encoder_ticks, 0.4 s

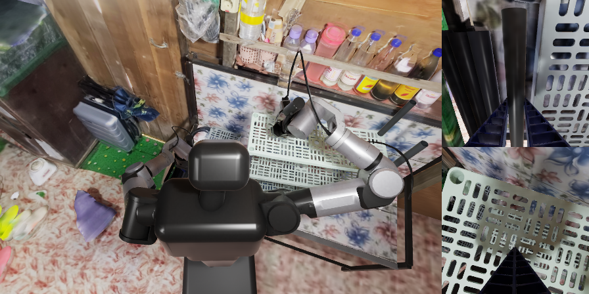R joints 47 -112 -88 -128 -109 81 -46, 330 -283 496, 42 6 -90, 13 -99 0, 0. L joints -45 29 -51 -69 47 76 66, 359 161 28, 0 0 -100, -32 -95 0, 24. Camera -185 -26 1353, 47 -1 -88, -2 -100 0
2586,774,1050,589,809,2975,1523,0,1535,2382,1467,1263,2588,2915,2798,24

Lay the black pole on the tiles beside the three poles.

2590,772,1054,589,808,2976,1523,0,1536,2373,1464,1287,2586,2901,2807,0
